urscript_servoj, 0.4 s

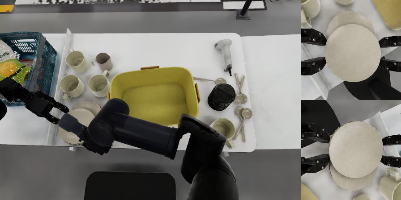R joints -38 -20 75 -102 -73 66 -38, 275 69 37, 18 30 -94, 86 -51 0, 31. L joints -30 46 -50 -84 -22 -7 -74, 369 219 41, -16 -28 -95, -86 51 -1, 31. Camera 141 -202 845, 35 5 -94, -1 -100 -5
servoj([-0.6692, -0.3460, 1.3055, -1.7717, -1.2700, 1.1486, -0.6692]) # right
rq_move(174) # right
servoj([-0.5215, 0.8068, -0.8697, -1.4616, -0.3900, -0.1198, -1.2860]) # left
rq_move(174) # left

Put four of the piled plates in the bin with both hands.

servoj([-0.6852, -0.3136, 1.2934, -1.7474, -1.2849, 1.1658, -0.6769]) # right
rq_move(176) # right
servoj([-0.5035, 0.8076, -0.8703, -1.5112, -0.3999, -0.0840, -1.2908]) # left
rq_move(176) # left
